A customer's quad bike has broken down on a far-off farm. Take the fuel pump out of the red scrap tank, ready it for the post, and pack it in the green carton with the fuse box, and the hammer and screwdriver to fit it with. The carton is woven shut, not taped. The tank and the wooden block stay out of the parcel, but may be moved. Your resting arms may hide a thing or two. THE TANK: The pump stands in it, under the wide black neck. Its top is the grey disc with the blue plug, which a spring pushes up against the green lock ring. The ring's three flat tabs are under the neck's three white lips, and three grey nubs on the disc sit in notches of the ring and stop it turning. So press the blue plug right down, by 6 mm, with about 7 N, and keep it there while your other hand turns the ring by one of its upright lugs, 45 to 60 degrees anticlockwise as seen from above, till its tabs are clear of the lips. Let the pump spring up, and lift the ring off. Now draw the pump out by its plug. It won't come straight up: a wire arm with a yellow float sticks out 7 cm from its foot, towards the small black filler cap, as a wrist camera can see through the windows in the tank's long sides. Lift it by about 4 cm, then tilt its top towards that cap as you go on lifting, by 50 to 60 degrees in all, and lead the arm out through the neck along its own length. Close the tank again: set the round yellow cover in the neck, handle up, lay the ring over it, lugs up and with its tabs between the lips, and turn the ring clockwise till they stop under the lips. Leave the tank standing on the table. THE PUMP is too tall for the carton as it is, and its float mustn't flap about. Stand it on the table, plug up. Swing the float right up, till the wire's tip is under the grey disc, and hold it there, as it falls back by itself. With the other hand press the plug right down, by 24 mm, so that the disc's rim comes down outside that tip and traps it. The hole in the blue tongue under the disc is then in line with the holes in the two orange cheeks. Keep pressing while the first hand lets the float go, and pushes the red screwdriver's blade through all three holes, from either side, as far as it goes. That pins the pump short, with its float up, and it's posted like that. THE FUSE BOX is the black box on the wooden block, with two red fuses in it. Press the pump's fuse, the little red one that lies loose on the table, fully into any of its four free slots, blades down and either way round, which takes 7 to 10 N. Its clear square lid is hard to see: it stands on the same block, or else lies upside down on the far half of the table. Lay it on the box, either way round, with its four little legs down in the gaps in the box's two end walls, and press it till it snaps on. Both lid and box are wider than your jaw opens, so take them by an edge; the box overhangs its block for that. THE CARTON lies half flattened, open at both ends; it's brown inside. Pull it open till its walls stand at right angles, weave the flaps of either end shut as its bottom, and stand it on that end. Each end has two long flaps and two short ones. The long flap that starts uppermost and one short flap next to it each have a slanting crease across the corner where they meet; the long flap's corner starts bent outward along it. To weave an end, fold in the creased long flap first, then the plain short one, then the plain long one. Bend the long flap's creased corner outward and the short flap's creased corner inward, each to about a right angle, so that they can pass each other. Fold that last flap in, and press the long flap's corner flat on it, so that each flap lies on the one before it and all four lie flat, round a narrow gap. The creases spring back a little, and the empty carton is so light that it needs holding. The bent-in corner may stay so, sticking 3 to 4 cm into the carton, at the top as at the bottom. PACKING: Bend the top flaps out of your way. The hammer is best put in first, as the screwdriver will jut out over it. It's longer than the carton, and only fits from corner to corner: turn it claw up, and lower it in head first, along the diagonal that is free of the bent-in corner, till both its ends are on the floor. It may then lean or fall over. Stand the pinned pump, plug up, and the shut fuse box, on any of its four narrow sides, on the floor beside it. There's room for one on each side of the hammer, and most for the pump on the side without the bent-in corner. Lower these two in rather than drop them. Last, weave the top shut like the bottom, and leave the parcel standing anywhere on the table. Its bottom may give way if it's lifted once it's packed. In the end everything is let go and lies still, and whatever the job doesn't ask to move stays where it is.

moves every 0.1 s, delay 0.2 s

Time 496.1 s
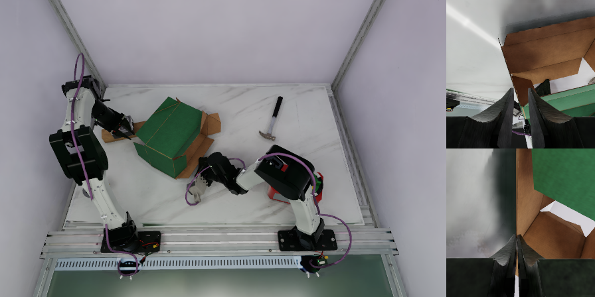C559 R475735374427551546456414525003 L411706386524596510554478581018

L502507490494497502500
L502507489494498502500
L502507489494499502500
L502507488494499502500
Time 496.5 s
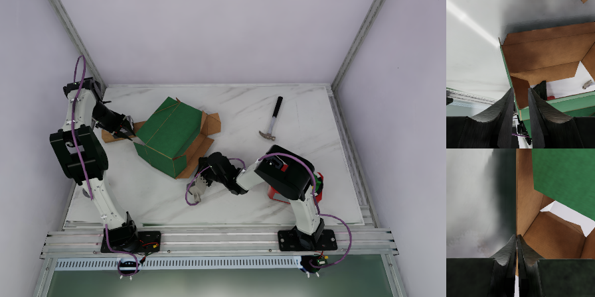C559 R475735374427551546456414525003 L411708385525597508550480584018

L501507488494499502500
L501507488494499502500
L501507488494499502500
L501507488494499502500
L501507488494499502500
L501505489495499501500
L501502493497500501500
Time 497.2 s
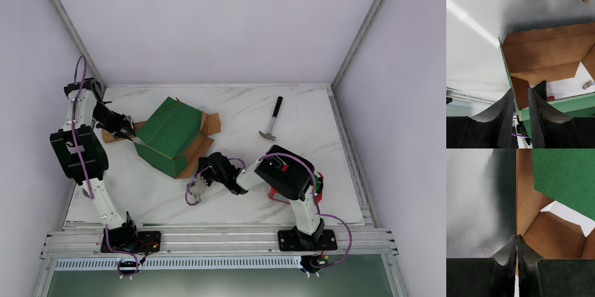C559 R475735374427551546456414525003 L412709385524597507549481585018

L500499496
L500498497
L500498498
L500498498
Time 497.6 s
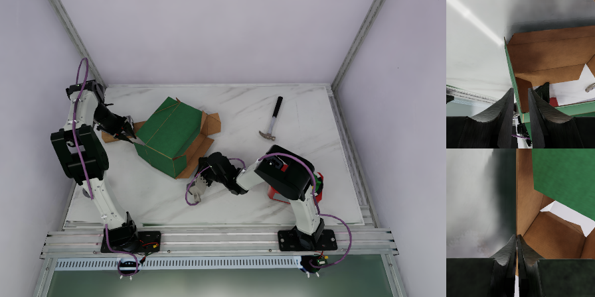C559 R475735374427551546456414525003 L412710384523597505549484585018

L500498498
L500498498
L500498498
L500498498
L500498498
L501498498
L501498498
L500498498
L500498499
L501498499
L500498499
L500498499
L501498499
L500498499
L503501497
L506505494
L508507494
L507505496
L505502501504500501500
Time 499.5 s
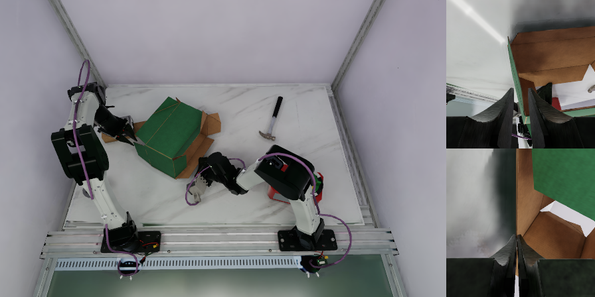C559 R475735374427551546456414525003 L413712381524597501550487586018

L504501502504500501500
L504502502504500501500
L505502501504500501500
L504501501503500501500
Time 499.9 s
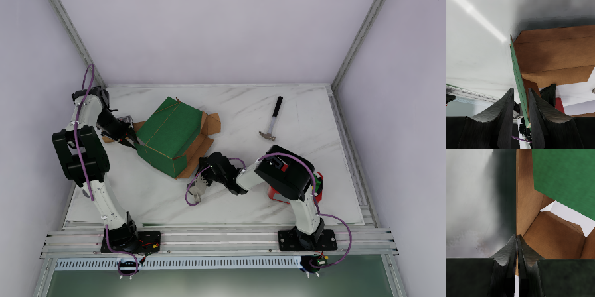C559 R475735374427551546456414525003 L415715380524597501550487585018

L502498503504499501500
L501497503503499501500
L500496502503499501500
L500496503
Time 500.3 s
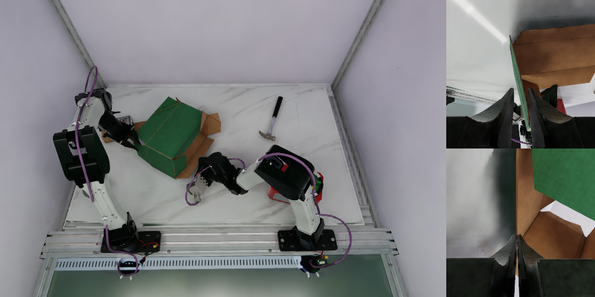C559 R475735374427551546456414525003 L416716379524597501551486585018

L500496503
L500495503
L500495502
L500495502
L500495502
L500496502
L500496502
L500496502
L500497502
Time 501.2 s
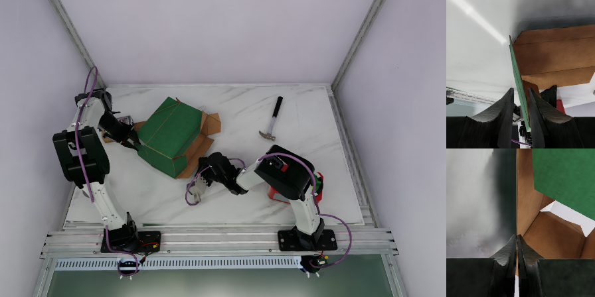C559 R475735374427551546456414525003 L416716379523597502550486585018

L500498502
L500498502
L500498502
L500498502
L500498502
L500498502
L500498501
L500498501
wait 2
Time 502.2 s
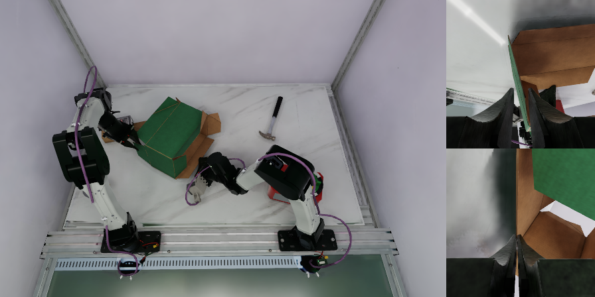C559 R475735374427551546456414525003 L416715379523597503550485585018

hold
L500499500500500500481
L500500500500500499481
L500500500500500500488
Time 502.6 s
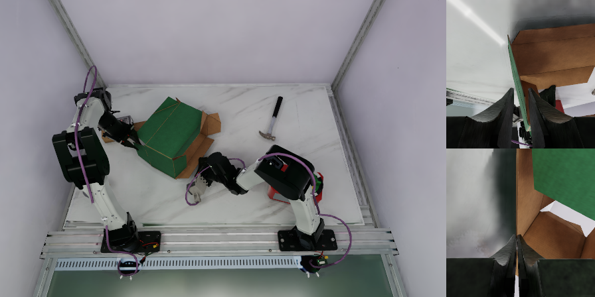C559 R475735374427551546456414525003 L416715379523597504550485585015

L501500503501501499495
L501500503501501499495
L501500503501501498495
L501500503
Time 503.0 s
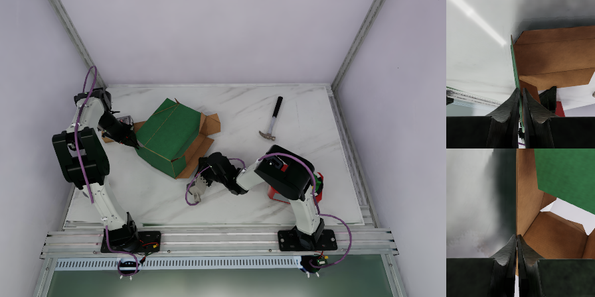C559 R475735374427551546456414525003 L416715379522598503550487586005

L502500503
L501500503
L501500503
L501500503
L501500503
L502500503
L502500503
L502500503
L501500503
L502500503
L502500503
L502500503
L501500503
L501500503
L501500503
L502500503
L502500503
L502500503
L502500503
L502500503
L502500503
L502500503
L502500503
L502500503
L501500503
L500500500
L498499497
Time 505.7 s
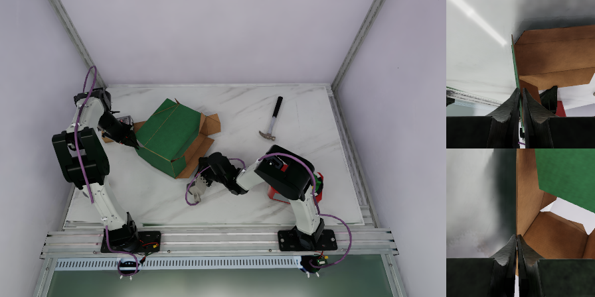C559 R475735374427551546456414525003 L415715379522598503550486585005

L497499494
L497499492
L496500489
R498500499 L495500487
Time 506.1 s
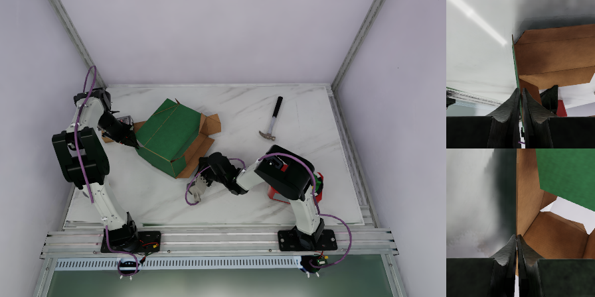C559 R476735375427551547456414525003 L415715379523597503551485585004

R498500499 L496500488
R498500499 L497499490
R498500499 L498499492
R498500499 L498499492
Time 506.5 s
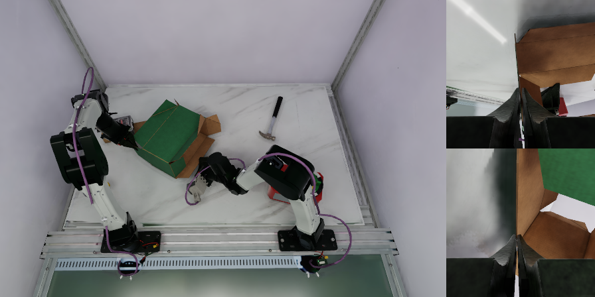C559 R476735375428551547456414525003 L415715377525597503551484584003

R498500499 L498499492
R498500499 L498499492
R498500499 L498499492
R498500499 L498499492
R498500499 L499499493
R498500499 L499499495
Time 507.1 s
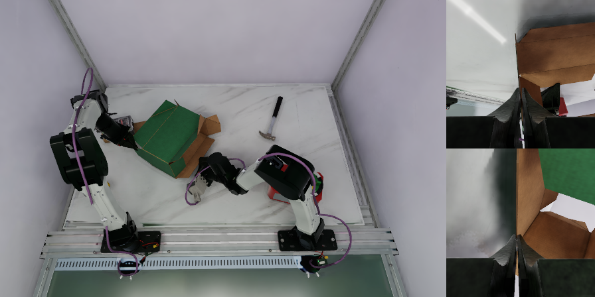C559 R476735375428551547456414525003 L414715377525597504551484585003

R498500499 L499500496
R498500499 L498501496
R498500499 L499500496
R498500499 L499500496
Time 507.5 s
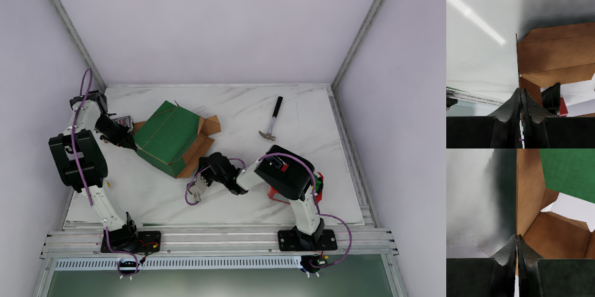C559 R476735375428551547456414525003 L414715376524597505551483584003

R498500499 L499500496
R498500499 L498500496
R498500499 L498500496
R498500499 L499500496
R498500499 L499500496
R498500499 L499500496
R498500499 L498500496
R498500499 L498500496
R498499499 L498500496
R498500499 L499501496
R498500499 L499501496
R498499499 L499500497
R498500499 L498501497
R498500499 L498501497
R498499499 L500501500
R498500499 L502501502
R498500499 L502501504
R498499499 L503501506
R498499499 L504501509
R498500499 L505501511
R498499499 L505501511
R498499499 L504502510
R498499499 L503503509
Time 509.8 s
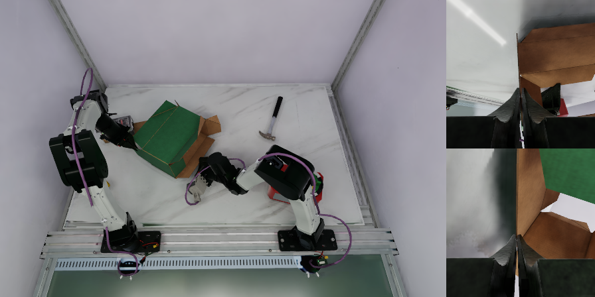C559 R476735375428551547456414525003 L415715377523597504551484585003

R497499499 L503503509
R497499498 L503503509
R497499499 L503503509
R497499498 L503503509
R497499499 L503503509
R497499498 L503502508
R497499498 L503502506
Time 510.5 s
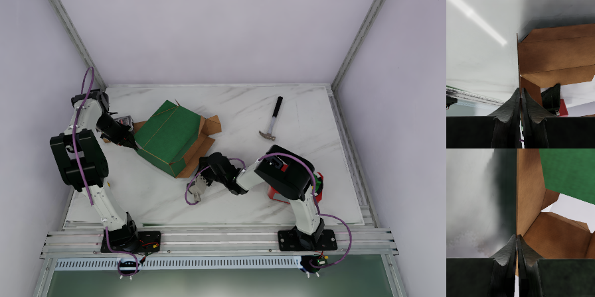C559 R476735375428551547456414525003 L415715377523597503551485585003

R497499498 L502501505
R497499498 L502501505
R497499498 L502501505
R497499498 L502501505
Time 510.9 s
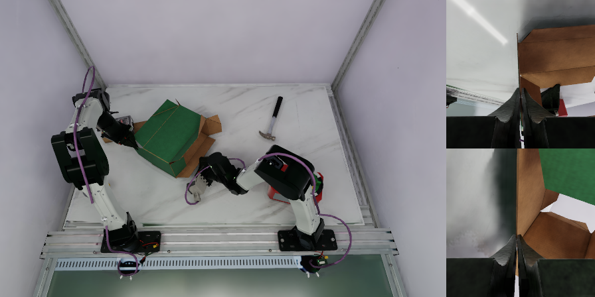C559 R476735375428551548456414526003 L415715378523597502551486585003

R496499498 L502501505
R496499498 L502501505
R496499498 L502501505
R496499497 L502501504
R496499497 L502501504
R496499497 L502501503
R496499497 L501501503500500501497
